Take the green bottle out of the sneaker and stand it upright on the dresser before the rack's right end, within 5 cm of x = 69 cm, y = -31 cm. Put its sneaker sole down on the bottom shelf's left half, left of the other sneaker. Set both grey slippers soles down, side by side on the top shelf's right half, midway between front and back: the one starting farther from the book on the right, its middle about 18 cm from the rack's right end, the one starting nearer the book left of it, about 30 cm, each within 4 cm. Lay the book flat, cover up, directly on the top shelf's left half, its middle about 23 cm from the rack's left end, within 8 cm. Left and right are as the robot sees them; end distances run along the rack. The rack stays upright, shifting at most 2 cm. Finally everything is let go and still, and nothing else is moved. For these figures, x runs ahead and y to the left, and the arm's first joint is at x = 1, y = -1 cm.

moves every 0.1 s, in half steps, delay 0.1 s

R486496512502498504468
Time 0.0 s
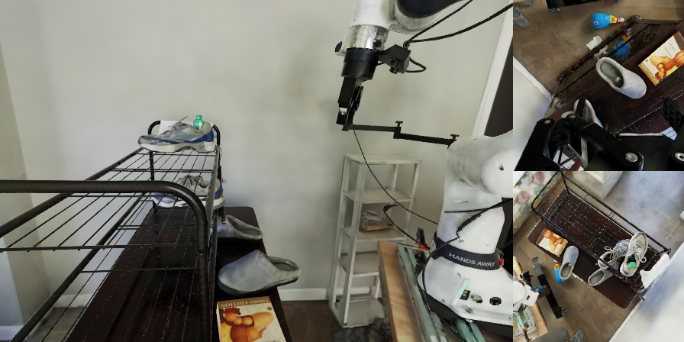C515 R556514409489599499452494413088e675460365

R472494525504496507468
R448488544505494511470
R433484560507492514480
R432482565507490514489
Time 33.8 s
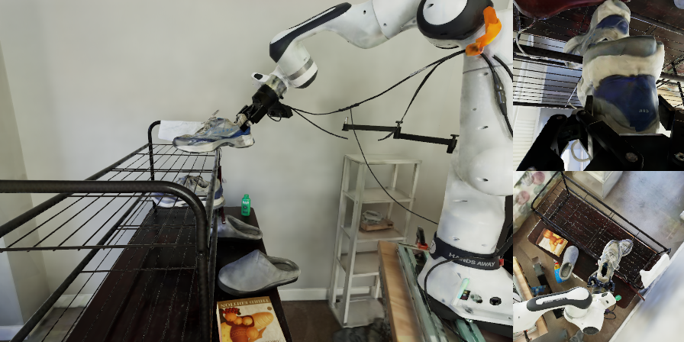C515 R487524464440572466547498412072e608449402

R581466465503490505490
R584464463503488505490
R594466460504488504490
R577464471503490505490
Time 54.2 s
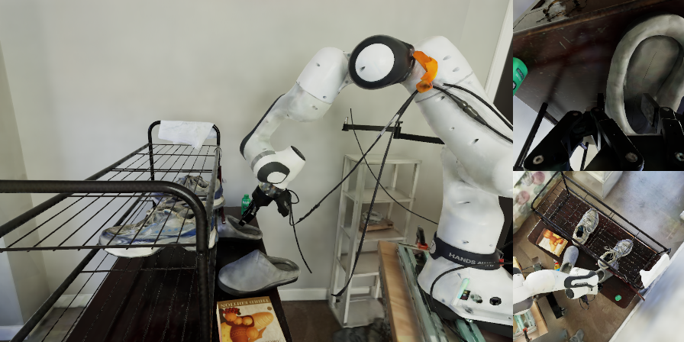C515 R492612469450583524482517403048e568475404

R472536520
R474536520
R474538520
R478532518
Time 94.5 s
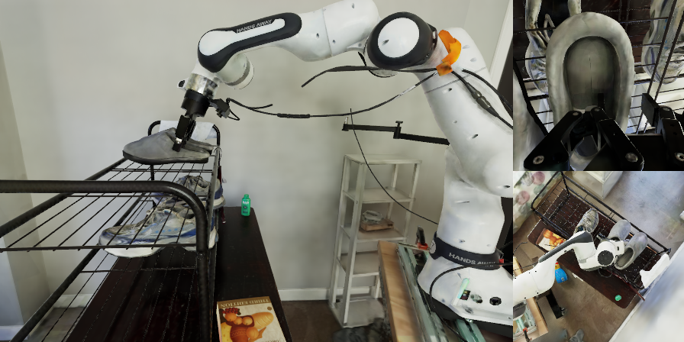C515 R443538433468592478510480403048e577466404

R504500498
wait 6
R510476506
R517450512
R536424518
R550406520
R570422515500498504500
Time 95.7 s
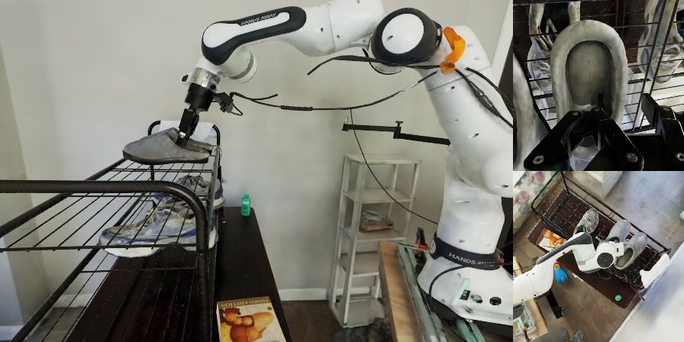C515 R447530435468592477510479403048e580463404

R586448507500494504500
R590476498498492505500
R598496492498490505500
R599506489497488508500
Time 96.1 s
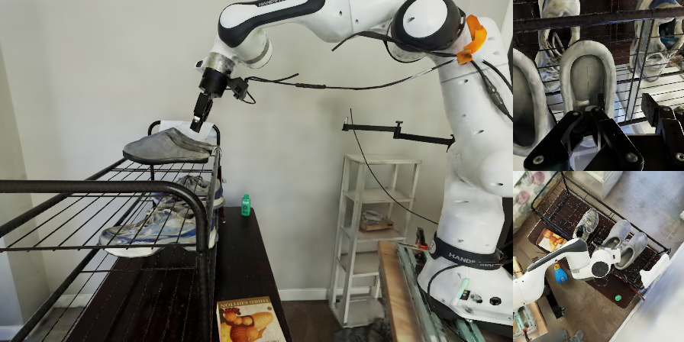C515 R459523436467591475512477403048e590456402

R602510490499488512500
R577508493501492511500
R579508492504492512500
R581508491504492512500
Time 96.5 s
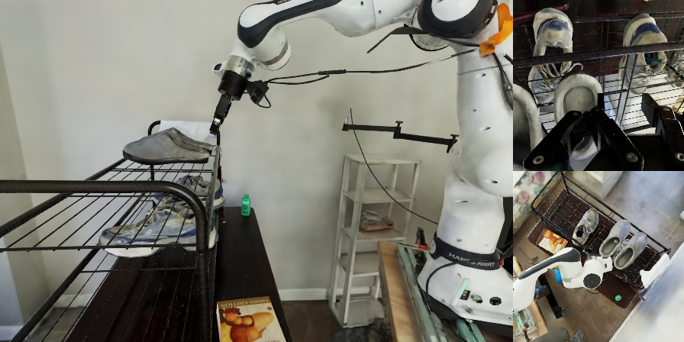C515 R472524434466590471516475404048e601450398

R589510492502490513500
R570506497502492513500
R571510494502492513500
R570516488503492514500
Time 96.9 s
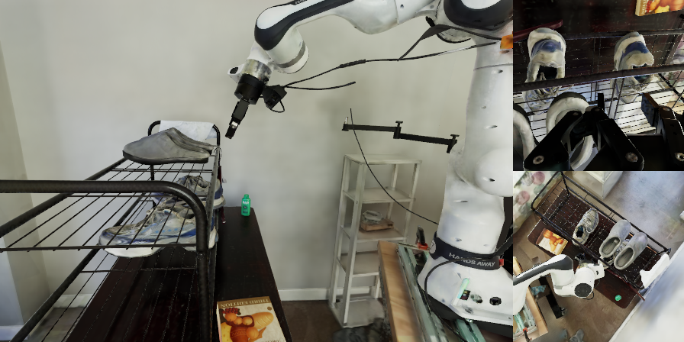C515 R484525431465588468519473406048e610446394

R578524482503490514500
R561518488504492513500
R553526481503492514540
R547534473502492517540
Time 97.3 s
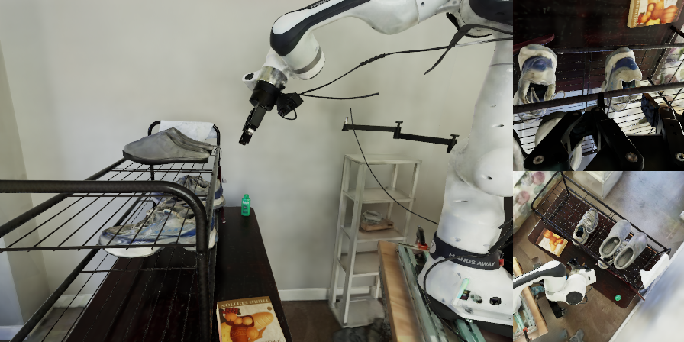C515 R495530427464586465524472407050e619444391

R547546464502490517538
R534536474503492514528
R523540469503490514520
R508544462502490517511
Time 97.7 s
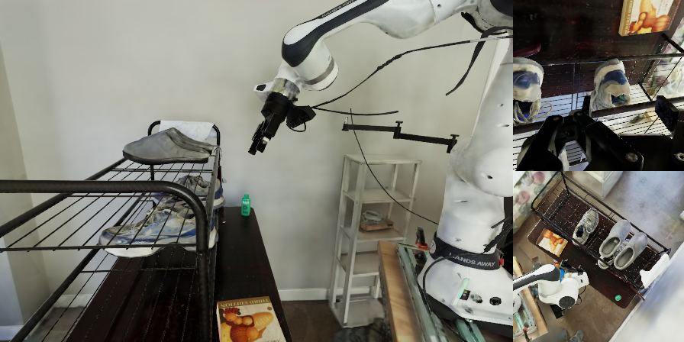C515 R502537421462584461528471409086e624443388

R501554453502488517500
R498544465503490514500
R491546464504492513500
R484548463503492514500
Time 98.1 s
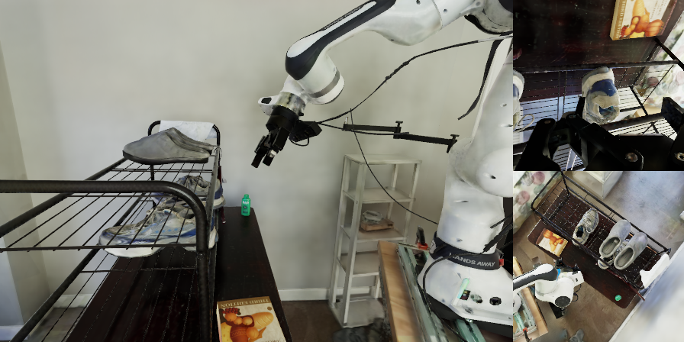C515 R504546413460581457533469411088e625443387

R478556455503492516500
R478546469504492513500
R475554468505492511500
R470558466504492512500
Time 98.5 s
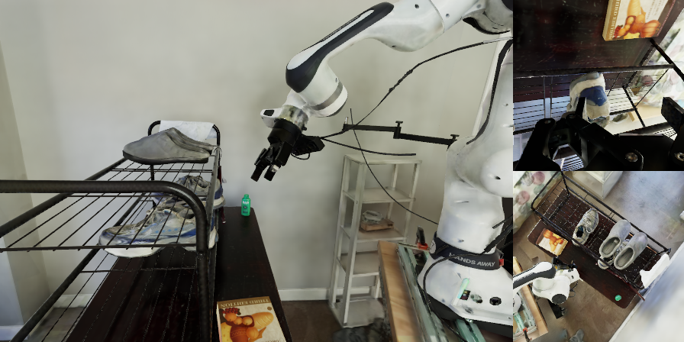C515 R505553404458578454537469413088e623443387

R466568459504490512500
R468556471505492511500
R469562469505492511500
R467562465505492511500
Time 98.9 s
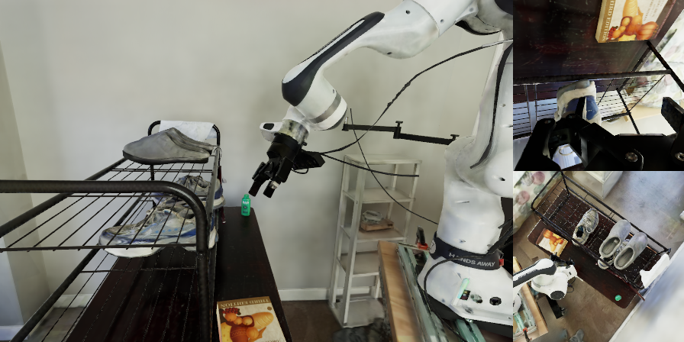C515 R503561397456576451541469414088e619444388

R466570459504490512500
R470558470504492509500
R469564469504490509500
R467566465505490511500
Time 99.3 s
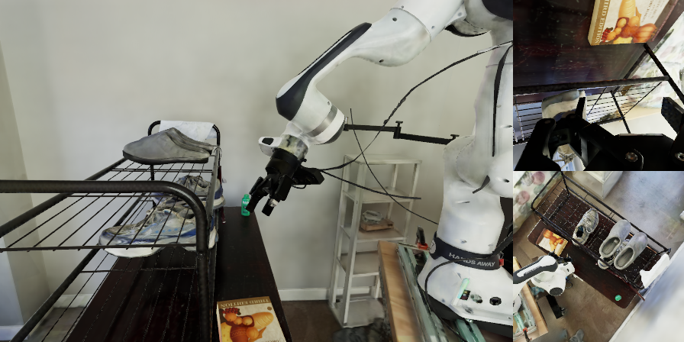C515 R503570389456573448545468416088e613445389

R465574457504490513500
R466562468505492511500
R466566468504492509500
R464568464505490511500
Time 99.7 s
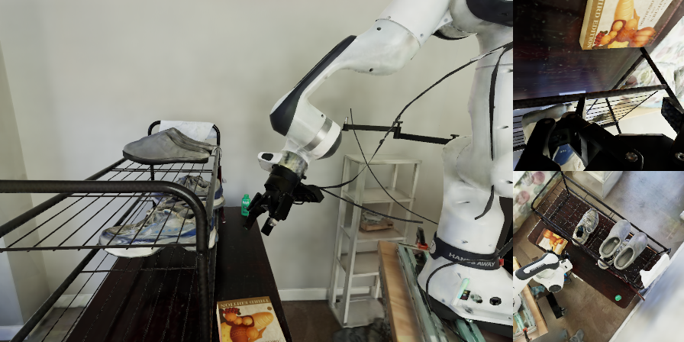C515 R503579381455571445548468419088e605447390

R459574458504490513500
R457564468505492511500
R453570468506492508500
R450576467505490511500
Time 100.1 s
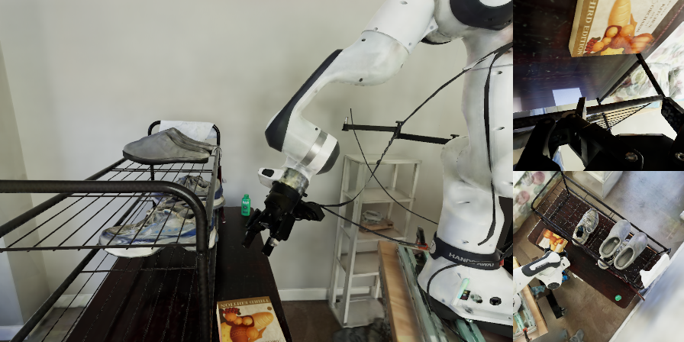C515 R502587374454568443552468421088e598450390

R447578464505490511500
R446586462506492508500
R445584465505494506500
R443578470507496505500
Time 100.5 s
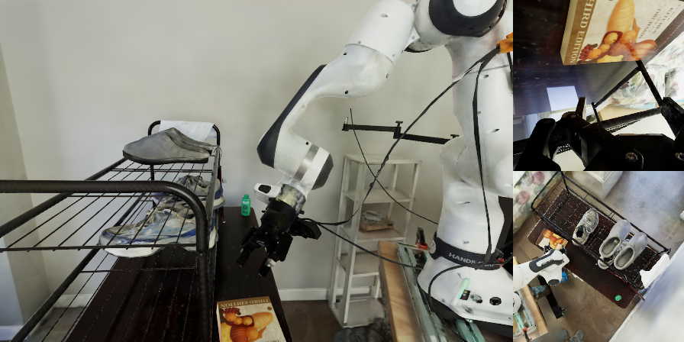C515 R500596367454566440555469423088e589454391

R446570477509498505500
R453552490509498505500
R455544495509498505500
R457538499509498505500
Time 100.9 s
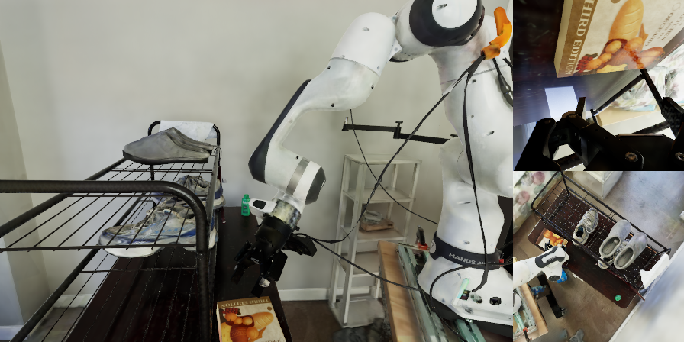C515 R497603363454566440555468423088e582459391

R459536498509498505500
R461536497509498505500
R462538496508498503500
R463538498508498503500
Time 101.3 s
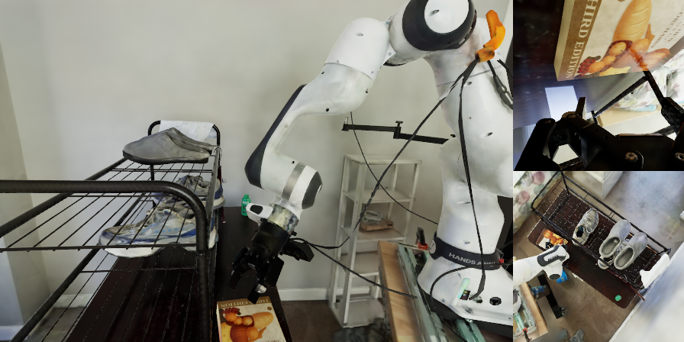C515 R495605362454565440555469423088e579461391

R463538498508498503500
R466534499509498505500
R468530503509496505500
R470524503511496504500
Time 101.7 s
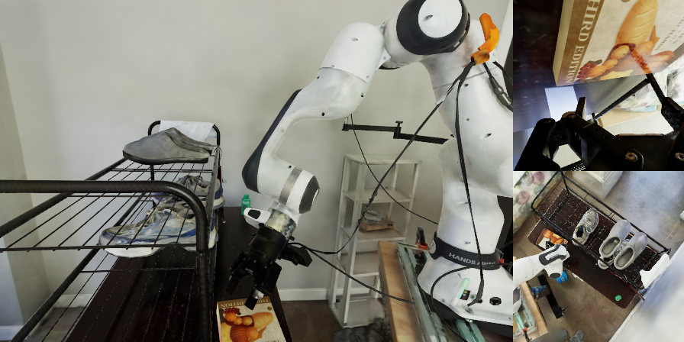C515 R494608360454565440555468423088e577463391

R471520505511498504500
R472518507509498505500
R474518506509498505500
R478516504508498503500
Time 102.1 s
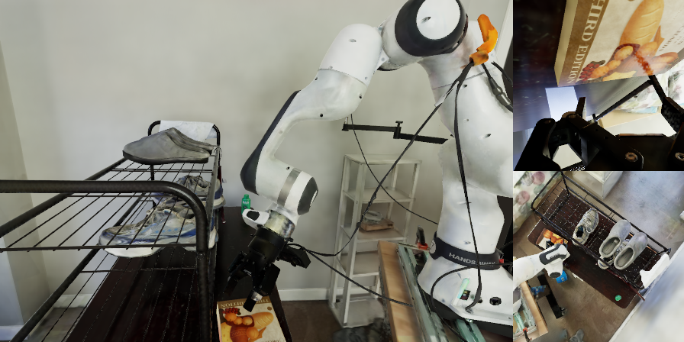C515 R493608361453566441556471423088e576464391

R484514503
R490510503
R496504502
R500500504
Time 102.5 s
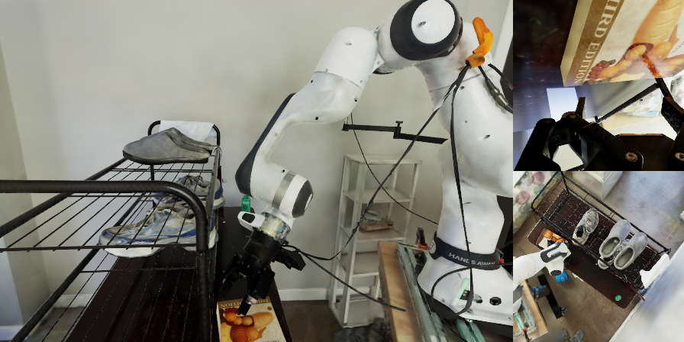C515 R490611361454567443557473422088e574465391

R502496504
R502494504
R503494501
R503494501
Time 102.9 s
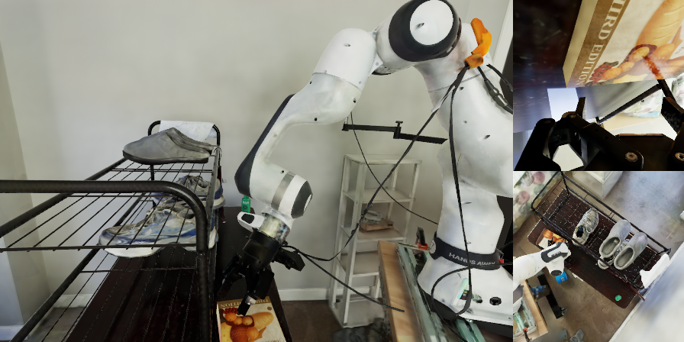C515 R490611361453568443557473422088e574466391

R504494498
R504494498
R504494498
R504494498
R502494499
R503494501
R503494501
R504496500
R505498497
R505500497
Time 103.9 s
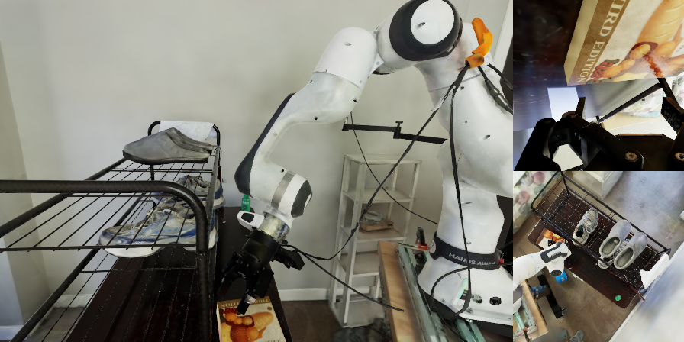C515 R490610361453567443557473422088e574465391

R505500497
hold
hold
hold
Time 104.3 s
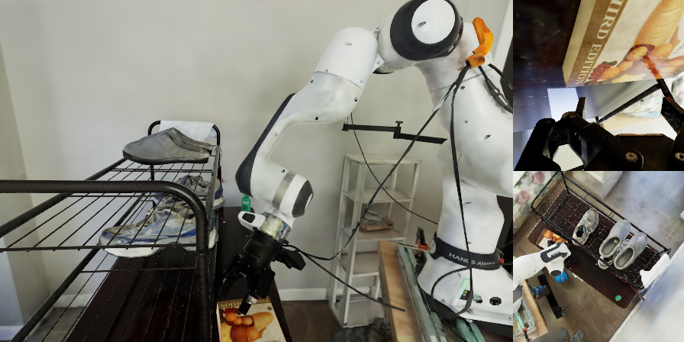C515 R491610361453568443557473422088e574465391

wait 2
R488514488
R477530476
R467544465
R457560459
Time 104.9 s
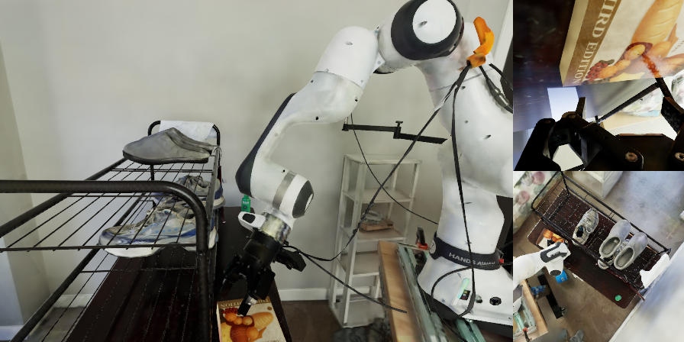C515 R490610359453567442556472422088e573466390

R455568464
R456570470
R473560486
R488548499
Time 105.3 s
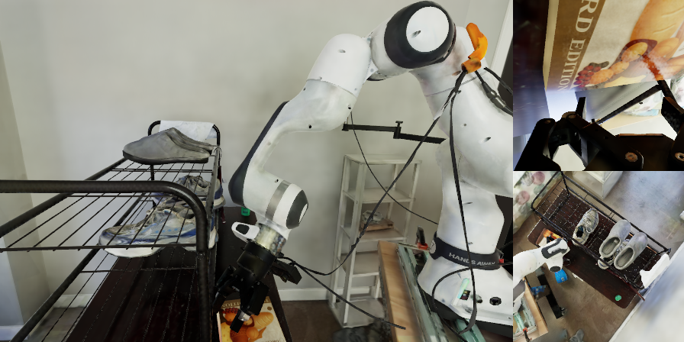C515 R487616353453566441557471423088e569470388

R508538516
R520528528
R536524538
R554524547
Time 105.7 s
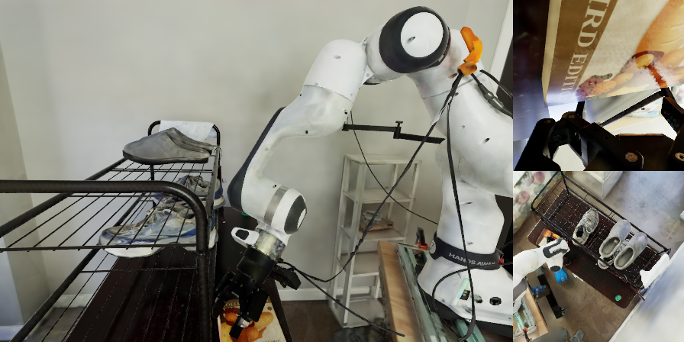C515 R487617353453566442557472423088e568471388

R571524554
R582522553
R571522541
R570522533
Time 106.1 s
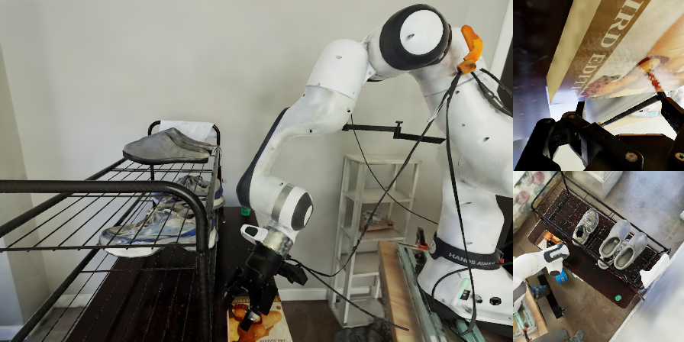C515 R494617359452566442557473422088e570469390

R567522523
R565524519
R557524516
R556526515
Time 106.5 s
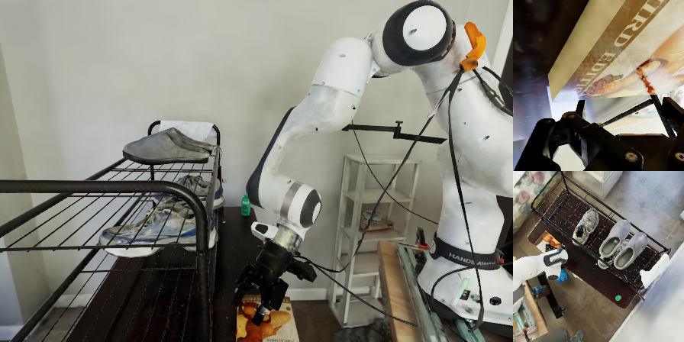C515 R499617361452566442557473422088e572467391

R551526513
R551526513
R548526512
R548526512
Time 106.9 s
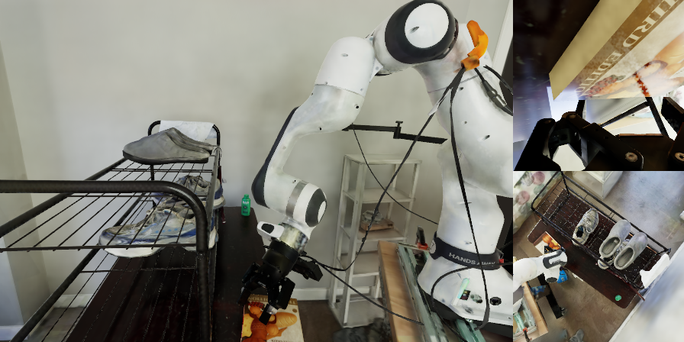C515 R503617362452566442557473422088e573466392

R547524510
R541524511
R536524509
R529524508
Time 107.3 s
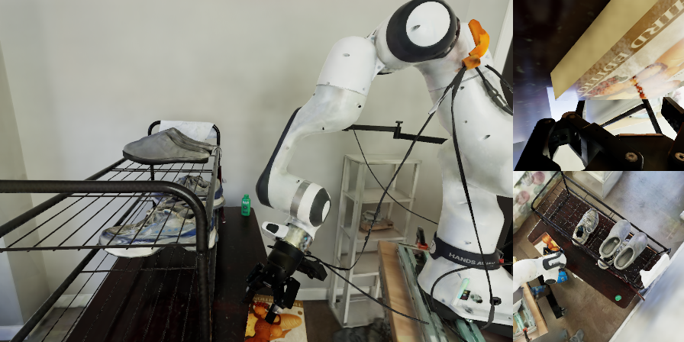C515 R505617363452566442557473422088e574465392

R526524507
R524524508
R524524508
R524524508
R524524508
R524524508
R510506506
R497490504
R507464519500498496500
R516440532
R536438540486504489500
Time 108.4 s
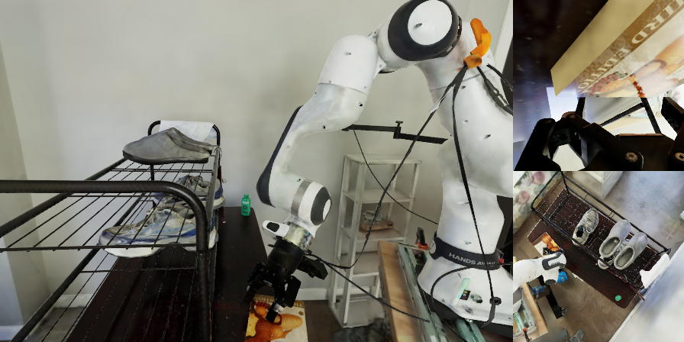C515 R506615363453566441557472423088e576464392

R552444541472510485500
R571460541460514482500
R584474539454516478500
R586488538451516477500
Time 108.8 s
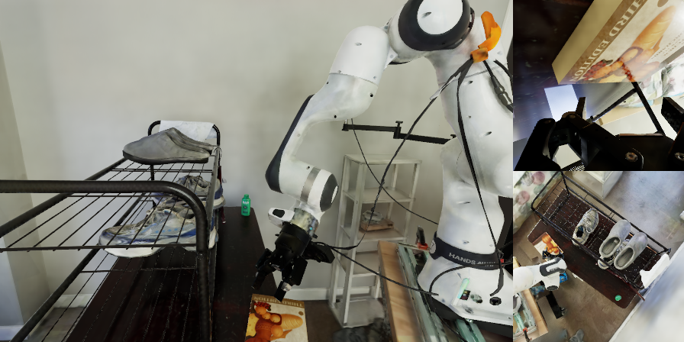C515 R513607369453559435550457425088e582459396

R581494538448516476500
R570498534448516476500
R563506533448516476500
R562516534448514476500
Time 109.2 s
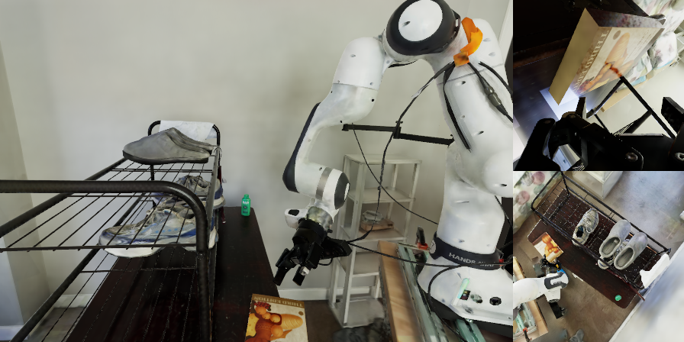C515 R525604375451546426538435434088e584461405

R562522536447514475500
R562528541447514475500
R561530543446514476500
R552534541446514477500
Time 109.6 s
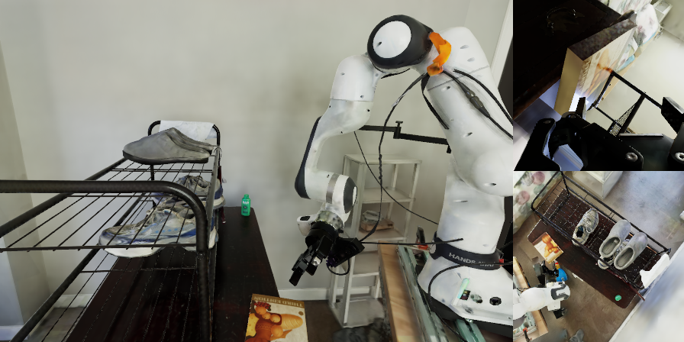C515 R534604379448532421525417450088e582467415

R543538537446514477500
R532556529446512476500
R526570521446510477500
R515566513458506483500
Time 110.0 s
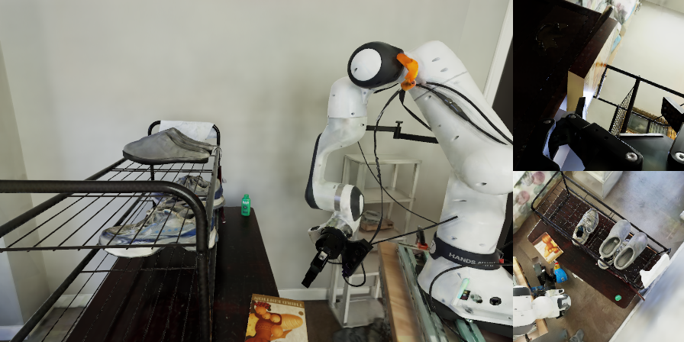C515 R540607384442517420513405470088e579477426

R509570505463504485500
R502564499467502487500
R496558497470500488500
R495552498473500491500
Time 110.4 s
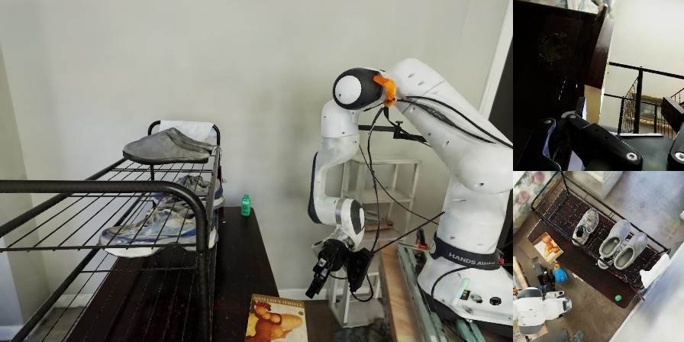C515 R541614384439509421506402484088e575489433

R495546498476500492500
R496540500479500493500
R496538500479500495500
R496536500479502495500
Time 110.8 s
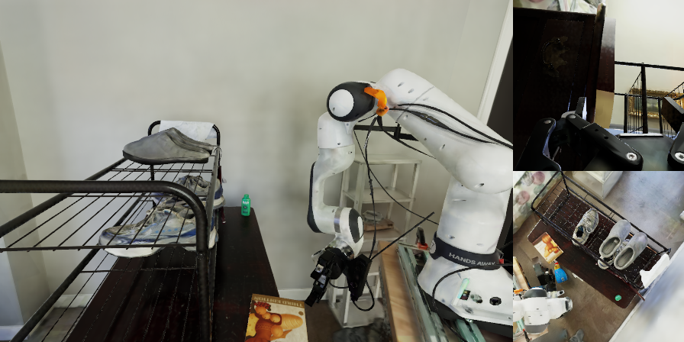C515 R541618384438505422503400491088e574496436

R496536497479502495500
R496532497482500495500
R497528499487500495500
R497522499489498496500
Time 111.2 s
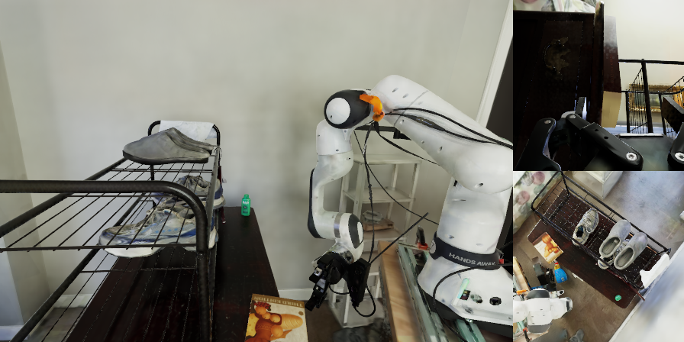C515 R541621384437502422501400496088e573500437

R497518499492498497500
R497514499492498497500
R497514499492498497500
R500514500493498499500
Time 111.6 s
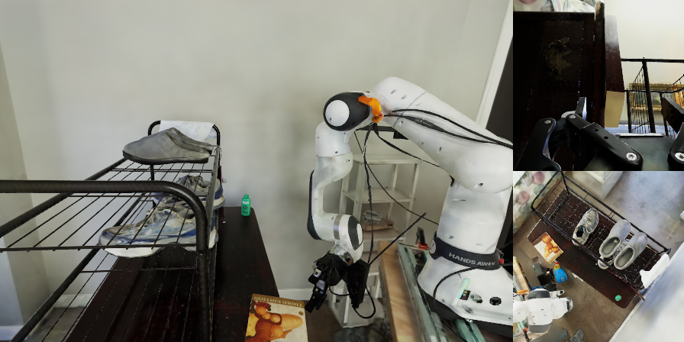C515 R540622384437501422500400498088e573502438

R504512498
R504508500
R504504498
hold
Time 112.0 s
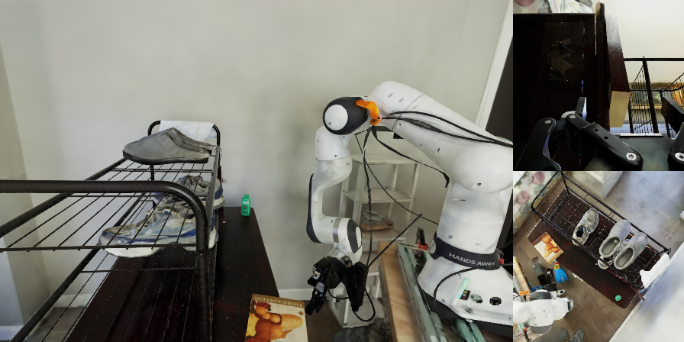C515 R540624384437499422500400501088e574505440

R499496498
R499494498
R500494500
R500494500
R500494500
R500496500
R500496500
R500496500
R500496500
R500496500
hold
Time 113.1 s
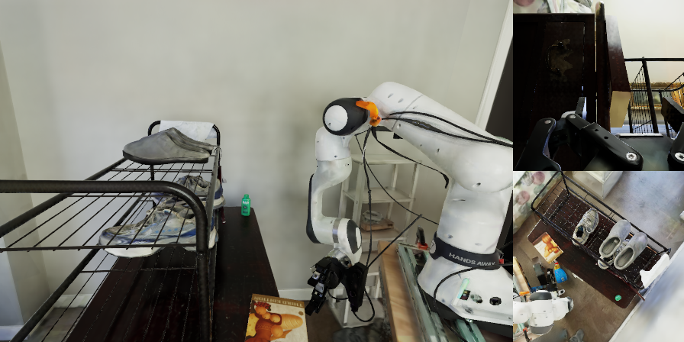C515 R540623384438499422501400501088e574505440

R504498498
R504498498
R505500497
hold
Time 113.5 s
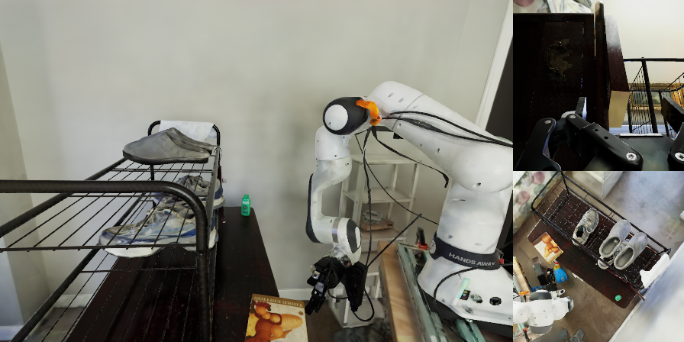C515 R540623384438499422500400501088e574505440

hold
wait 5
R488500484500494500500
R477500471500488500500
R477500471500486500500
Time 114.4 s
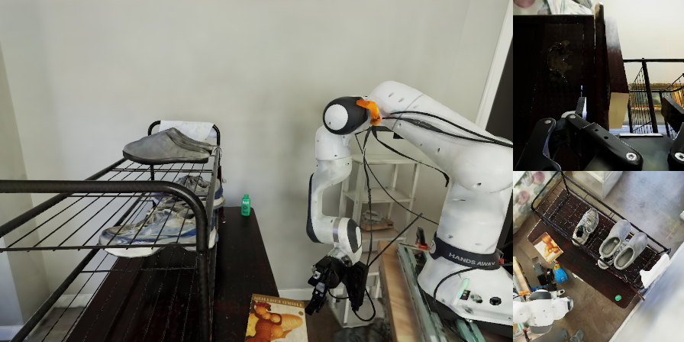C515 R540623383439499421500400501088e573504439

R471502468502488499500
R471506472502492499500
R472510476
R477512485
